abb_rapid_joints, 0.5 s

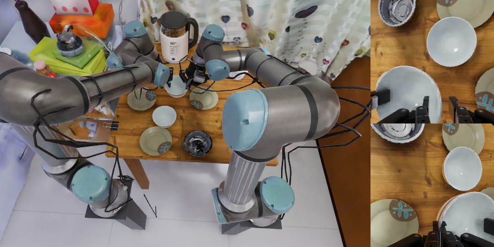R joints 102 -79 107 -122 -74 12, 488 7 157, 0 28 -96, 0 96 28, 4. L joints 61 -83 114 -129 -105 -29, 489 113 160, 0 -30 -96, 0 96 -30, 33. Camera -198 -11 981, 51 2 -86, 5 -100 1
T_ROB_R: MoveAbsJ [101.6,-78.7,107.4,-122.1,-73.9,12.3], vmax, fine, tool0;
T_ROB_R: g_MoveTo 4.4;
T_ROB_L: MoveAbsJ [61.5,-83.4,114.1,-129.0,-105.2,-29.5], vmax, fine, tool0;
T_ROB_L: g_MoveTo 32.6;

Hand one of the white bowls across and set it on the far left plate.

T_ROB_R: g_MoveTo 0.2;
T_ROB_L: MoveAbsJ [61.4,-83.2,114.2,-129.3,-105.1,-29.5], vmax, fine, tool0;
T_ROB_L: g_MoveTo 29.7;
